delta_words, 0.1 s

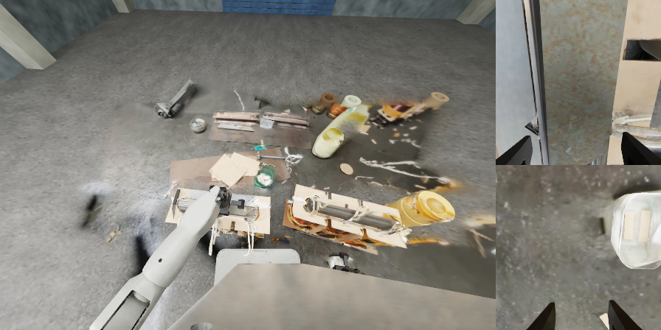R 538 1108 -85, 0 99 14, 99 2 -14, 36. L -121 793 212, 1 100 0, -10 1 -100, 61. Base. Camera 1291, 0 86 51, 100 0 0

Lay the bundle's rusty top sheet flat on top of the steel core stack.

R right 0 open 1 L left 4 up 16 near 2 tipleft 1 open 1 B500500500
